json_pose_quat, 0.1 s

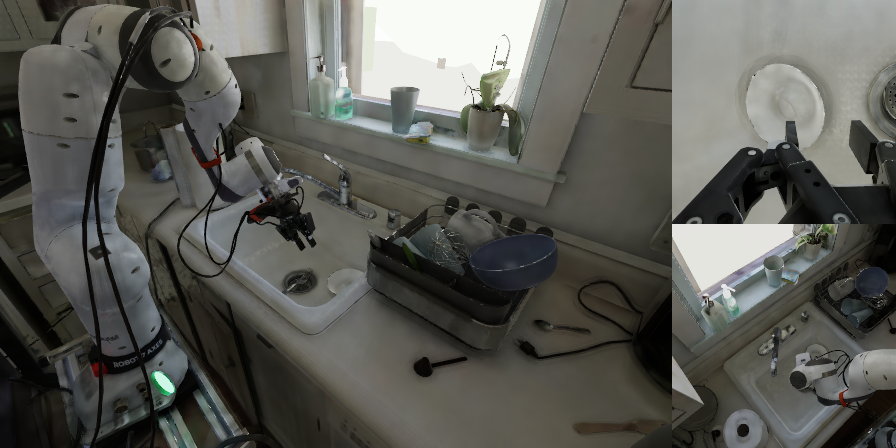R 488 62 -9, 17 -52 -84, -28 79 -54, 45. Camera 2 -584 589, 57 61 -55, 72 -69 -1
{"arm": {"position": [0.488, 0.062, -0.009], "rotation": [0.041, -0.161, 0.946, -0.280], "gripper": 0.045}}

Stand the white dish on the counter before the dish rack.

{"arm": {"position": [0.515, 0.060, -0.057], "rotation": [0.050, -0.166, 0.939, -0.296], "gripper": 0.044}}
